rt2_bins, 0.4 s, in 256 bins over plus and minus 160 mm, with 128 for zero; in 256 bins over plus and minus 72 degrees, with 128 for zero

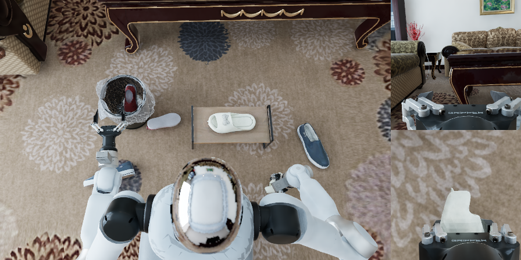R 168 -397 38, -1 7 -100, 90 43 2, 63. L 425 378 435, 100 9 -5, 8 -100 -3, 101. Camera -4 26 1546, 30 0 -96, 2 -100 1

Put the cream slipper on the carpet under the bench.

0 129 136 175 127 131 133 199 120 91 111 154 124 116 0
